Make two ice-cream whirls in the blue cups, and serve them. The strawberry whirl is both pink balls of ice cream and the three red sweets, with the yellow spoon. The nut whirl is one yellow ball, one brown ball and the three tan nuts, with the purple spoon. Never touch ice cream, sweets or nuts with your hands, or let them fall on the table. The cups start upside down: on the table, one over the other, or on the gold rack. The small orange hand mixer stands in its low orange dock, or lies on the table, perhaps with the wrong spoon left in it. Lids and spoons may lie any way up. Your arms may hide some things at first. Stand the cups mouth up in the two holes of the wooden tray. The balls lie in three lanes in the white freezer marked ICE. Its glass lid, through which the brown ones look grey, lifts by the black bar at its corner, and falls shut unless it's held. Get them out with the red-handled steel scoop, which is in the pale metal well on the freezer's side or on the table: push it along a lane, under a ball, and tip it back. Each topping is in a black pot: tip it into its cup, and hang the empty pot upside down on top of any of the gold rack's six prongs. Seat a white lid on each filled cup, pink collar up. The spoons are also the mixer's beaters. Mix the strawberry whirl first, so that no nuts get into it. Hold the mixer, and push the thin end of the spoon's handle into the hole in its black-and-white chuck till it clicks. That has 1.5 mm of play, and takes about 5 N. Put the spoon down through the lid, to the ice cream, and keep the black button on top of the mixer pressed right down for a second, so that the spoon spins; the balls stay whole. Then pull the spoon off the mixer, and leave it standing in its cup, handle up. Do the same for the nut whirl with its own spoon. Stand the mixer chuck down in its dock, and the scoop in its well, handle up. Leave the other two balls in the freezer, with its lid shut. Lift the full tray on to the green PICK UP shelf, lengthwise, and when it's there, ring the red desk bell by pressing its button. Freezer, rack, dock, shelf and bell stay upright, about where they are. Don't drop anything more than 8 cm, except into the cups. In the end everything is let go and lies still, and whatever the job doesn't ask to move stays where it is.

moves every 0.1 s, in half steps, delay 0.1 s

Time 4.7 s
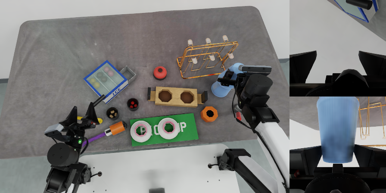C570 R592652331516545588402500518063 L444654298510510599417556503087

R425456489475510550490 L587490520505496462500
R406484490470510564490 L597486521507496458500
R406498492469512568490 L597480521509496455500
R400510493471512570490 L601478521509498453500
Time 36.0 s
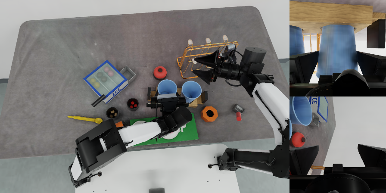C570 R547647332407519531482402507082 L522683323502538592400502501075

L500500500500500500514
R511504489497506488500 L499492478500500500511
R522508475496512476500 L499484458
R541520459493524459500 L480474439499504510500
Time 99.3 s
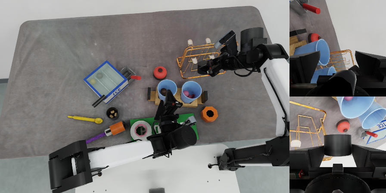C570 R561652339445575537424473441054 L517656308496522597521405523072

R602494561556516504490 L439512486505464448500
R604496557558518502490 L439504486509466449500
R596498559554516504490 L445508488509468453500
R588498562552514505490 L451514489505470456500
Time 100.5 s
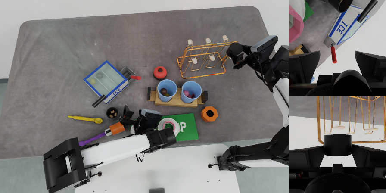C570 R595654358455537582412500452054 L483673299465547581423437503072

L441542484496460434500
L443542484496460436500
L445540484496460438500
L445540484496460440500
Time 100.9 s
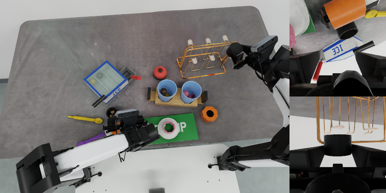C570 R594654358455536582412499452054 L471682295468564569406473482072

L459530489497470452500
L470522492498478464500
L486510497501488480500
L496502500500496494500
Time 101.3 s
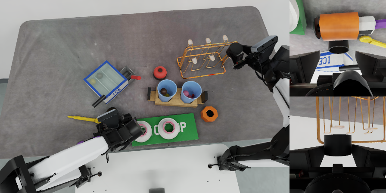C570 R594654358455536582412499452054 L463688293476574563407499464072

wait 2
L498496500
L498496500
L496496500
L498498500
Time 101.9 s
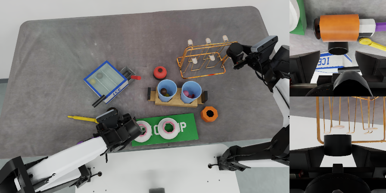C570 R594654358455536582412499452054 L463689292476575562407501463072

hold
hold
R500516500
R500530500
R500536500
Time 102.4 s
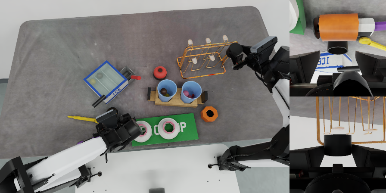C570 R594655357455536582412500452054 L463688293476574562407501463072

R500530502
R500524502
R500516502
R500514502
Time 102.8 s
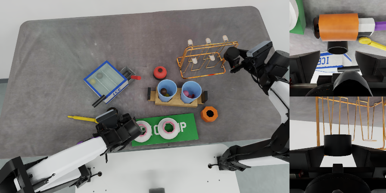C570 R594661357455536582412499452054 L463688293476574562407501463072

R500514502
R500518500
R500518500
R500518500
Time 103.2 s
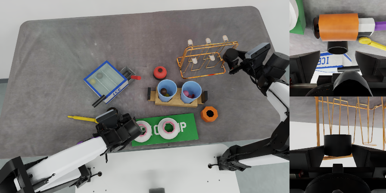C570 R594663357455536582412499452054 L463688293476574562407501463072

R502512502
R502504502
hold
hold
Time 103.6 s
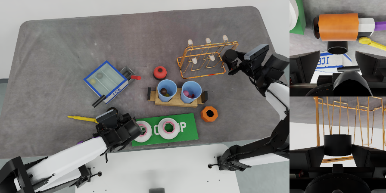C570 R594665357455536582412500452054 L463688293476574562407501463072

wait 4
R500502500500500500518
R500502500500500500518
R500502500500500500513
hold
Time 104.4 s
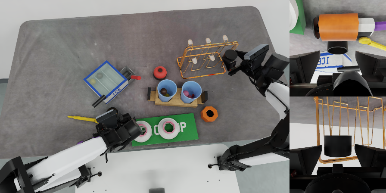C570 R594665357455536582413499452070 L463688293476574562407501463072

hold
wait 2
R511492479 L495510512
R523484457 L491522521
R528476446 L490532527
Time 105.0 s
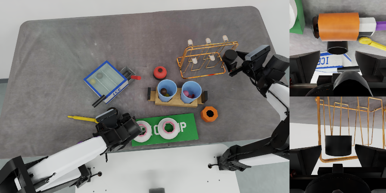C570 R596664355456536582412500452070 L462689294475574562407501462072

R524478445 L494536528
R510490465 L496534528
R499498484 L498532528
R492502495 L501520518500502496466
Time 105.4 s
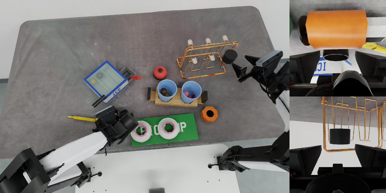C570 R601661348456536582412500453070 L459696299474574562408500462072

R494500498 L506510506500502496466
R496500498 L506504500498502498479
R496498498 L504504498498502498486
R496500498 L504504498498502498486
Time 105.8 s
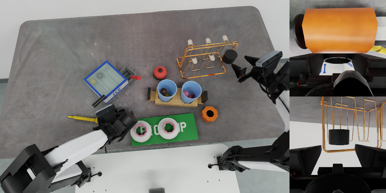C570 R601661347455536582412500452070 L459697301475574563408501462053

L504504498498502498486
L504478498
L504452498
L524432508500522504490
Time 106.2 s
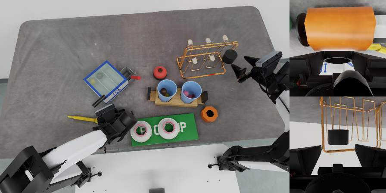C570 R600661347455536582412499452070 L460695300476574562407502463053

L543432513499540508490
L561440516499556512490
L567448519499560512490
L571450521499562512490
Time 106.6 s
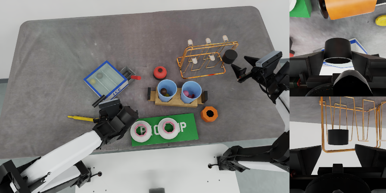C570 R600661347455536582412499452070 L468683303490574566401498487053

L573446523501564510490
L575448523499564510490
L575452523495564512490
L573458523493562514490
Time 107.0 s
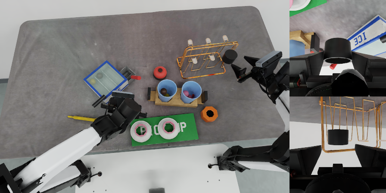C570 R600661347455536582412499452070 L482674308512575565404493527053

L567464521493562516490
L563468520495564514490
L559470522495564514490
L557474522497564514490
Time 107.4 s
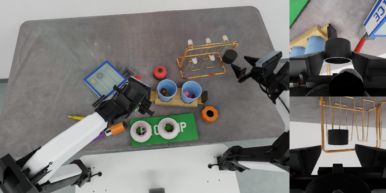C570 R600661347455536582412499452070 L495667313529580553422488562053

L553478522497564512490
L549484523497566510490
L544488525499566508490
L540494525500566504490
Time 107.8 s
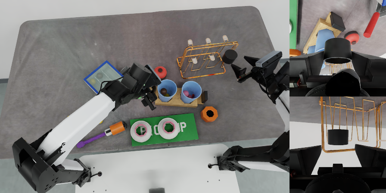C570 R600661347455536582412499452070 L505664319540584537453484587053

L538496525500566502490
L534502528500566498490
L530506528500568496490
L528510528498568498490
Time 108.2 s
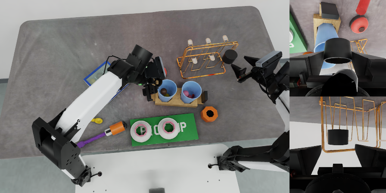C570 R600661347455536582412499452070 L512664326551584519491484598053

L530510526498568502490
L527512518498560504490
L519512509496552506490
L508508499494530502490
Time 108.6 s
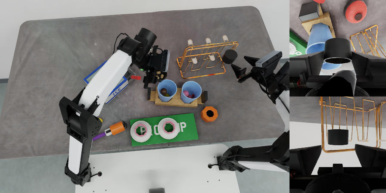C570 R600661347455536582412499452070 L517665334552585500528483594053

L501506488492514499490
L503498490494504498490
L504498494
L504502494
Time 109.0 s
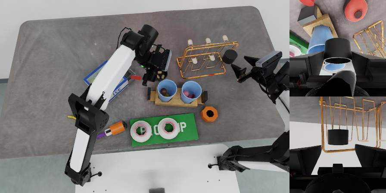C570 R600661347455536582412499452070 L518666334550586494537485592053

L504502494
L502502496
L502500498
hold
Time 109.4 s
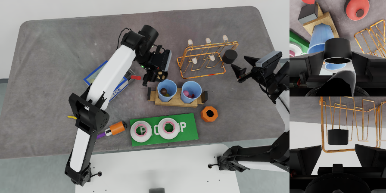C570 R600661347455536582412499452070 L518666333551585492537486592053

hold
hold
L500500498514500507490
L502498496529500516490
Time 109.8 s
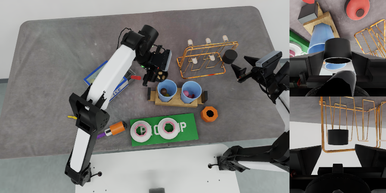C570 R600661347455536582412499452070 L518667333551586493537486592053

L506492500547500523490
L510486503556500526490
L505490508560498530490
L503490510562496530490
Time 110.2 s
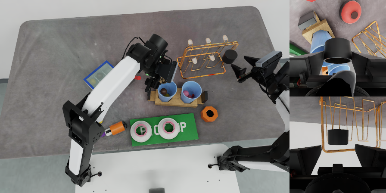C570 R600661347455536582412499452070 L519666331537592515543469585053

L503490510562496530490
L503488512562498528490
L501486510560498528490
L501484508560496526490
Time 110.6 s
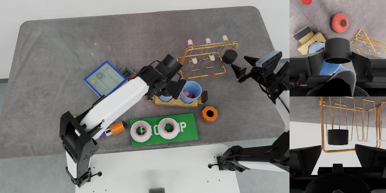C570 R600661347455536582412499452070 L520667330520586547552451569053

L501484508560496526490
L501484508560496526490
L501482510560496526490
L503480510560496526490
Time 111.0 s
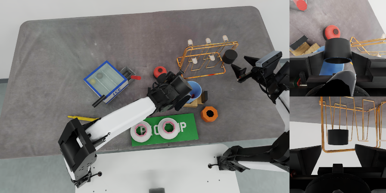C570 R600661347455536582412499452070 L521668328506568573564441550053

L503476508559496524490
L502476502555496524490
L498476498551494521490
L498474494551494521490
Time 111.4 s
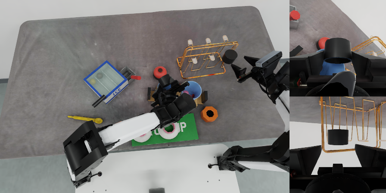C570 R600661347455536582412499452070 L522667328498542591575440529053

L498474494547494519490
L500480494541494517490
L500484496535496514490
L498486494531496512490
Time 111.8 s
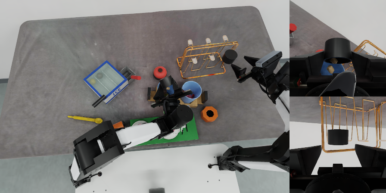C570 R600661347455536582412499452070 L523664327493515599583445514053

L498490496518498507490
L496494498508498503490
L494498498
L494498498
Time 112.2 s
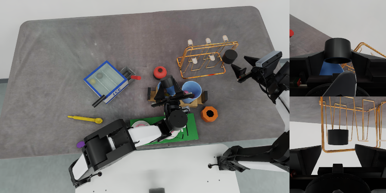C570 R600661347455536582412499452070 L524663326493504600585449508053

L494498498
L492498497
L494498498
L496498498
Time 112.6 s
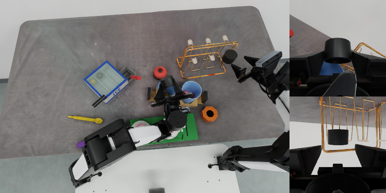C570 R600661347455536582412499452070 L523663326493504600585448508053

hold
hold
hold
hold
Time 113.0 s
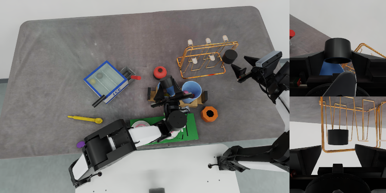C570 R600661347455536582412499452070 L523663326492504600585448509053

R483492491492498503509 L504476500500504502490
R463488479482494505509 L510454499500508504490
R434478464465490510505 L537454492503530516490
R415474450453488513500 L561470488506550530490
R400472437443486516500 L575486485507560539490
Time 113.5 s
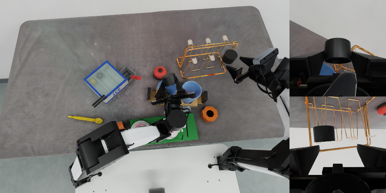C570 R591657343448544573416489447079 L527657325502503600588453499053

R394472433437488516500 L575486485508560537490
R393472429433488518500 L565486488506552530490
R393470429433488518500 L553492492506544528490
R398472431437488516500 L530498494503526518490
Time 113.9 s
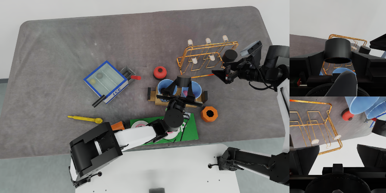C570 R570650332436561547424461447079 L540655322536503593590472466053

R404472433439488514500 L512498497501512508490
R427478447451492511500 L502496500
R447482460463494508500 L502496500
R473490478480498505500
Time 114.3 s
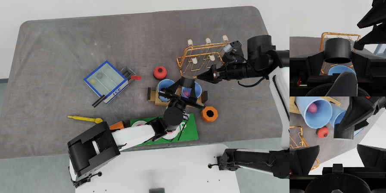C570 R553645322428567519433439458079 L542655321543505590588477459053

R491494491492500503500
hold
hold
hold
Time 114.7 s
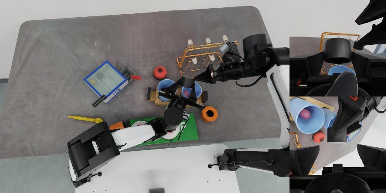C570 R551645320427566515434436462079 L542655321544505590588477458053

hold
R488512503
R476526506498502502500
R471530508
R475524510
R479520509
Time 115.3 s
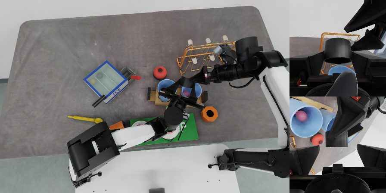C570 R546649321426566514435434463079 L543655321544505590588477458053

R487516507
R489514507
R492512505
R490514505
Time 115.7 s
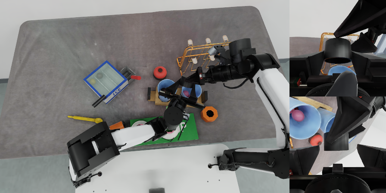C570 R543651321426565514435434463079 L543655321544505590588477458053

R490514505
R490514505
R492514505
R498510506500502498460
